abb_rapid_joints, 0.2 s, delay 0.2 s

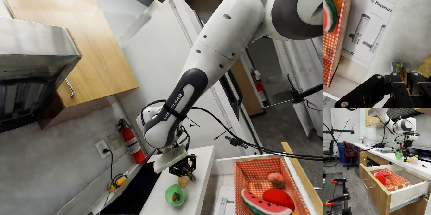R joints 17 46 -14 -75 2 112 69, 703 52 17, -13 -15 -98, 88 44 -18, 8. Camera 361 455 378, 63 -77 -8, -72 -54 -44
MoveAbsJ [16.7,45.6,-13.9,-75.2,2.1,112.3,68.6], vmax, fine, tool0;
g_MoveTo 7.5;

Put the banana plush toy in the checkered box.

MoveAbsJ [16.6,45.1,-13.6,-75.7,2.1,112.3,68.4], vmax, fine, tool0;
g_MoveTo 0.0;
